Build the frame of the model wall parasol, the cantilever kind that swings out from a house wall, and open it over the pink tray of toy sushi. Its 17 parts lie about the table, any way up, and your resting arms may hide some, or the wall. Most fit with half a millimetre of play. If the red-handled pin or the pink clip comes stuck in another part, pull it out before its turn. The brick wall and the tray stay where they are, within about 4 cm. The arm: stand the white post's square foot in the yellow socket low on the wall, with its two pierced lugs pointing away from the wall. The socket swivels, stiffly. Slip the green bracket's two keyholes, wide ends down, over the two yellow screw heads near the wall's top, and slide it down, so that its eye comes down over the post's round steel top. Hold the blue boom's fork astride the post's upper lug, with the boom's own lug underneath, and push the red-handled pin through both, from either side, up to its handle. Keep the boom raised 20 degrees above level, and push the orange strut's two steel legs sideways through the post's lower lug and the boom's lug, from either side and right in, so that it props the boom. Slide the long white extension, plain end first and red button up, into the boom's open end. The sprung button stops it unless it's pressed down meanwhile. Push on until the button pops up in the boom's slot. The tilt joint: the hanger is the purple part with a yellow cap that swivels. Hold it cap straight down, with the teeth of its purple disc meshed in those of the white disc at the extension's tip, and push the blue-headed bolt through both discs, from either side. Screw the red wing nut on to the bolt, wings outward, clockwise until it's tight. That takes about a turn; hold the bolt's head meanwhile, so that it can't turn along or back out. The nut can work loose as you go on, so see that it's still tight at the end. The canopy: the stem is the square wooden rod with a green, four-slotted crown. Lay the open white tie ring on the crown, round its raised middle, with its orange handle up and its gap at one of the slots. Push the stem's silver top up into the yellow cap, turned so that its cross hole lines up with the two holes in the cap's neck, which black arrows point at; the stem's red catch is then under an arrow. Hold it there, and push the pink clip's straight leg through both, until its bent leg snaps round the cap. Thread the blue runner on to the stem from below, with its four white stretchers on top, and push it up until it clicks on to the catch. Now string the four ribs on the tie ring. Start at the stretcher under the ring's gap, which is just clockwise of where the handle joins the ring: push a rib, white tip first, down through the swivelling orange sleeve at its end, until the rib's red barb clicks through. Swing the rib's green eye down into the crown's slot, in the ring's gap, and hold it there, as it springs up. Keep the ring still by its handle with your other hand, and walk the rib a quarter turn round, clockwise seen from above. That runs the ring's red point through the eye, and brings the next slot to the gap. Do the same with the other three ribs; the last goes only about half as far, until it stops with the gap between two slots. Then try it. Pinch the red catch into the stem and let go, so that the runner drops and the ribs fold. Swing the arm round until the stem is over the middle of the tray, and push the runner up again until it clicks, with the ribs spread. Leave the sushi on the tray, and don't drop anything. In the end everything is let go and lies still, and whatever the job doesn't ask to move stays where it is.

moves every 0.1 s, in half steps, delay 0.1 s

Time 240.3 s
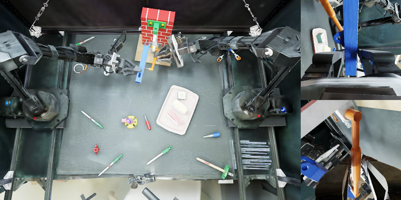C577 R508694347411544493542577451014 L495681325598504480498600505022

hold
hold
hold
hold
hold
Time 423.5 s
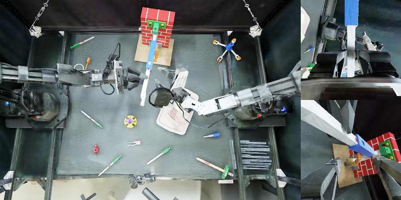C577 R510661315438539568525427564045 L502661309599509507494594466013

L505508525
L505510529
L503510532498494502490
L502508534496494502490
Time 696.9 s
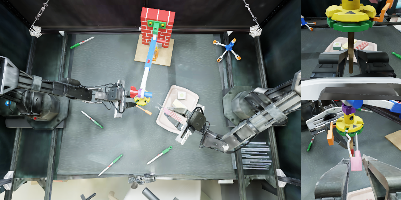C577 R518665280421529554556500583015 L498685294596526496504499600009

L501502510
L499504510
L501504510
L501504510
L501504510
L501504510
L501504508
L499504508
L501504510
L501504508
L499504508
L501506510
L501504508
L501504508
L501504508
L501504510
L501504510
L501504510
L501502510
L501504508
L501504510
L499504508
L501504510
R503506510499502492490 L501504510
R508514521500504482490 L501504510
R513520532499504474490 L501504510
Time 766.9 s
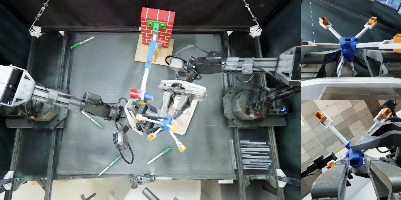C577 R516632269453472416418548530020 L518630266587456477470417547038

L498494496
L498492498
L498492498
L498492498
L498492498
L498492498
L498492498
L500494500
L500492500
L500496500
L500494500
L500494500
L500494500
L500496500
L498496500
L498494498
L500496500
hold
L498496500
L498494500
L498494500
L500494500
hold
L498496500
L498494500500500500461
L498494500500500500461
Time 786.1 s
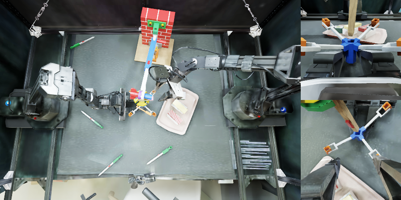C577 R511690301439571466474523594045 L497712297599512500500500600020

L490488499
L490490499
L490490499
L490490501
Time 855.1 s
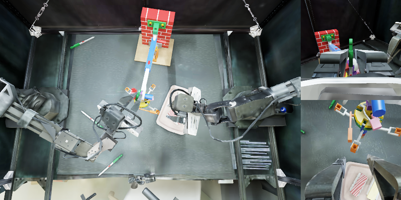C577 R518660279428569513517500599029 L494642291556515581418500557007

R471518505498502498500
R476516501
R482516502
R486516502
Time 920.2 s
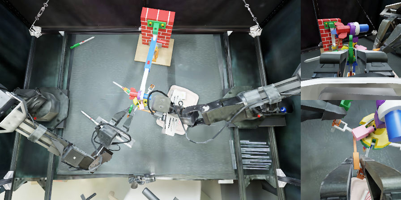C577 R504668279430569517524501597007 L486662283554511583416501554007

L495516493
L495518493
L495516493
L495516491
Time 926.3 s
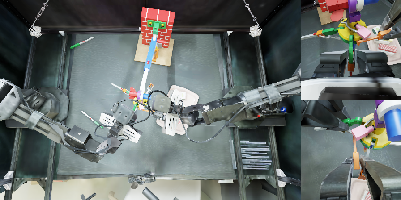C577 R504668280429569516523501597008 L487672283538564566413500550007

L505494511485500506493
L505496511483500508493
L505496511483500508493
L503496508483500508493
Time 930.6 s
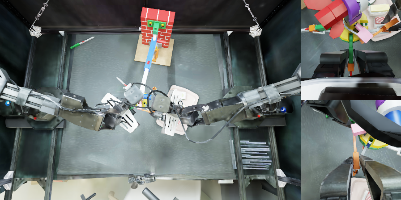C577 R504668279430569517524501597008 L485674285536588531436500577007

L493498511498524498493
L492498515500530498493
L495498513500524498493
L491500511498524500493
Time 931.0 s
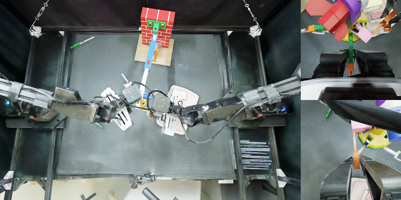C577 R504668280430569517524501597008 L484674286541588524449501586007

L490500515500530500493
L493500513500522500493
L493500513498524500493
L492500517498530500493
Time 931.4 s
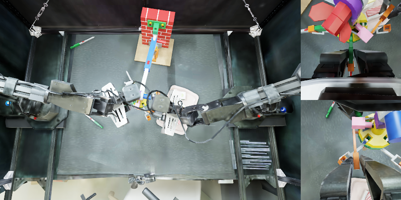C577 R503668280430569517524501597008 L483674288544588517463501593007

L493500513498522500493
L493500513498522498493
L492500515500530498493
L493502513500522500493
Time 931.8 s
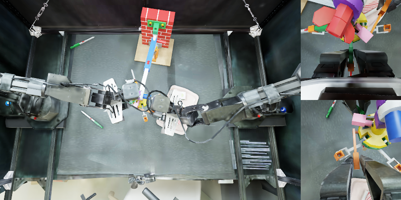C577 R503668280430569517524501597008 L483674290547588508480501598007

L495502513498522500493
L494502517498530500493
L495500512500522500493
L497502514498520500493
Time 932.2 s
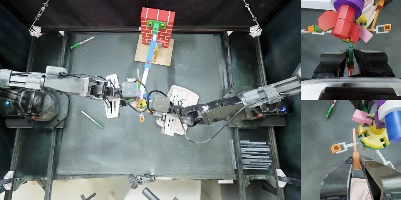C577 R503668280430569517524501597008 L482674292548588500495502600007

L499504514500528502493
L501504512500524502493
L501504514498526502493
L500504516498530502493
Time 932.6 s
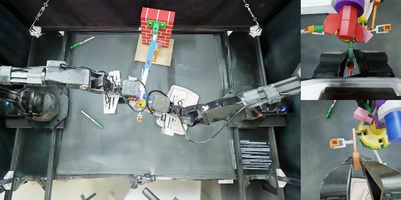C577 R503668280430569517524501597008 L482674293547588493511502599007

L501504512498522502493
L501502514500524502493
L500504516500530500493
L501506514500524502493
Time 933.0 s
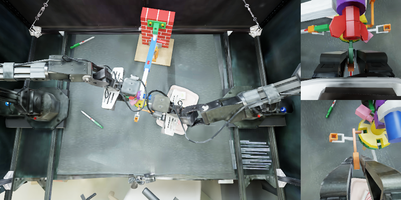C577 R503668280430569517524501597008 L483674295545588484528503596007

L503504512500526502493
L502504516500532502493
L501504512500524502493
L502504514500524500493
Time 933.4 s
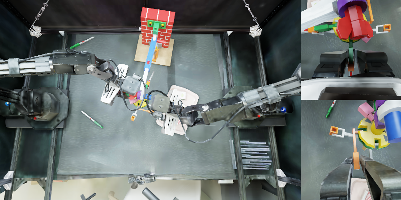C577 R503668280430569517524501597008 L484674297542588476542504591007

L504504515500530500493
L502504514500524502493
L499506506500512502493
L498506500502506502493
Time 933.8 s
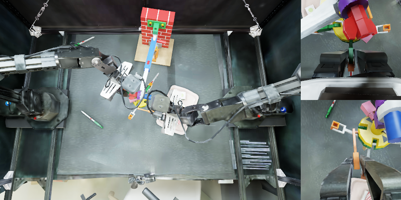C577 R503668280430569517524501597008 L484674298539587471553505585007

L500504504
L498506502
L498504502
L498506502
L498504502
L498506502
L498506502
L498504502
L498504502500502500493
L498504498498500500493
L498504498498500500515
L498504498500500502515
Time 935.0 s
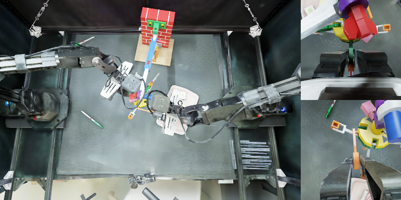C577 R503668280430569517524500597008 L484674298539587470553505584009

L500504500500500500512
L504498500
L504498500
L504496500
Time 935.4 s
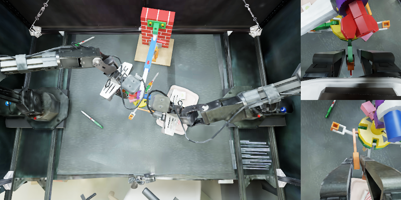C577 R503668280430569517524501597008 L483675298537588470554506584021

L504496500
L506496501
L506494501
L506494501
L506494501
L506496501
L506494501
L506494501
L506494503
L506494501
L506494501
L504494500
hold
L502496500
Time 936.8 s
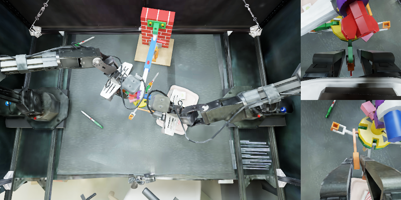C577 R503668280430569517524501597007 L484675298538588470553506584021

L502496500
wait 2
L493484505
L485470510498500500500
L476448518
L475432527
L474426533
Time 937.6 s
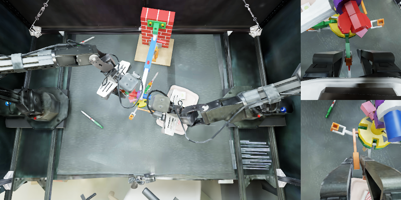C577 R503668280430569517524501597007 L480670299536588469554507584021

L475426531
L473458507502498500500
L468492480504498504500
L460518460505498507500
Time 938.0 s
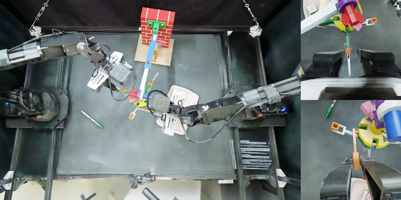C577 R503668280430569517524501597007 L475662301537588470553507584021

L449534446505500511500
L457530453505500509500
L454532459505500509506
L448538458505500509506
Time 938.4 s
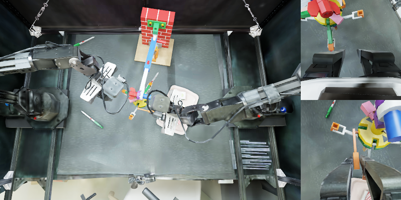C577 R503668280430569517524501597007 L469666293533590472553507584022

L448538458507500507500
L446544462507502507500
L442550464507502507500
L443550468507500507500
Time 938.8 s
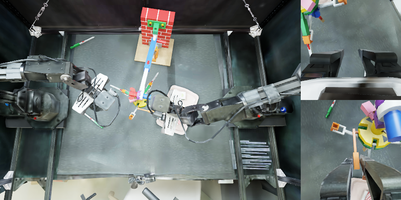C577 R503668280430569517524501597007 L458674285528593475554506584026

L445556472507502507505
L444560476507502507505
L448560478507502507500
L450566483505502507500
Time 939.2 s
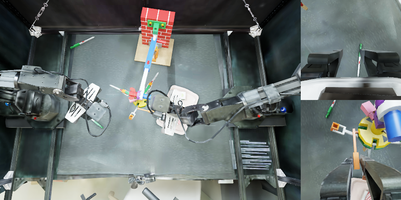C577 R503668280430569517524501597007 L449683280526594478554505584031

L453572485506504505500
L457570489506502503500
L463570490506502505500
L469566493504502504500
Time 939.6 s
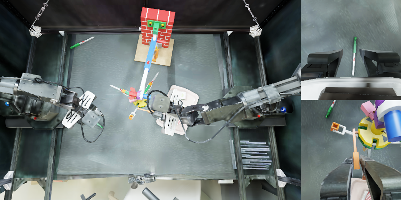C577 R503667280430569517524501597007 L442694277524595480556503583031

L475560493
L476554495504502504500
L484536498
L490532497
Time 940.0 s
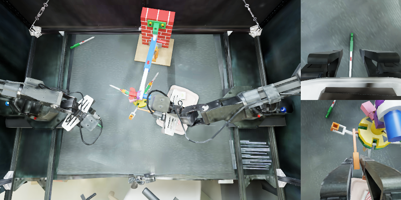C577 R503667280430569517524501597007 L439701276524595480557503582031

L492530499502502504500
L492532499
L492530499
L492528497
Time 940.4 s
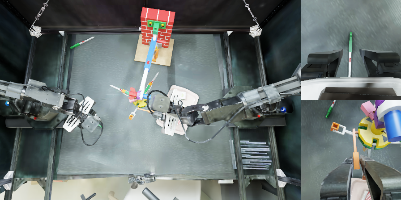C577 R503667280430569517524501597007 L439705276524595480557503582031

L492526497
L492526497502504502500
L494522499
L492518501
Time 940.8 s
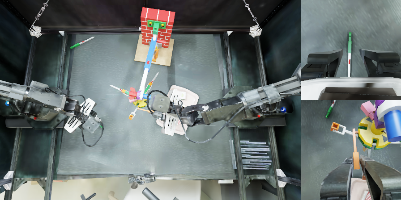C577 R503667280430569517524501597007 L439707275524595480558502581031

L492512501
L492512501
L492512501
L492510501
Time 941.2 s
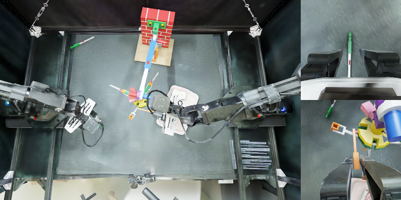C577 R503667280430569517524501597007 L439708275524595480558502581031

L492510501
L492510501
L492510501
L494508503
L494508503
L492508501
L494508501
L496506502
L494506501
L496506502
L496506502
L496504502
L496506502
L496506502
L494506501
L496504502
L494504501
L496506502
L494506501
L496506502
L494512501
L494516501
L494520499
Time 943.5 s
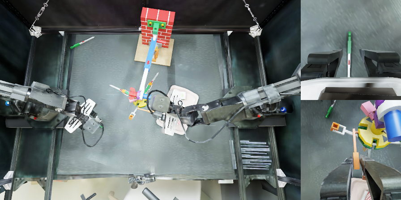C577 R503667280430569517524501597007 L439709275524595480558502581031

L494522499502502504500
L494522499
L494522499
L494522499502502502500
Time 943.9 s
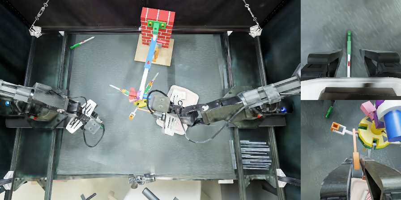C577 R503667280430569517524501597007 L439712275523595480559503581031

L494522499
L494522499504502504500
L494522499
L494522499
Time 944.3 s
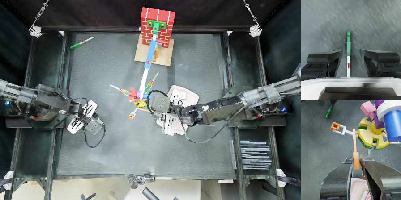C577 R503667280430569517524501597007 L439715274522596481559502580031

L494518501
L494518501
L494520501
L494520501
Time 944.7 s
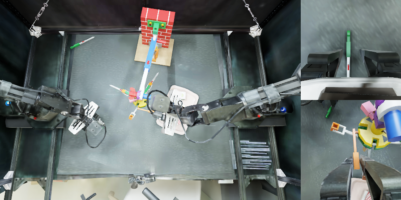C577 R503667280430569517524501597007 L439717274522596481559502581031

L494520499
L494522501
L494520501
L494512501
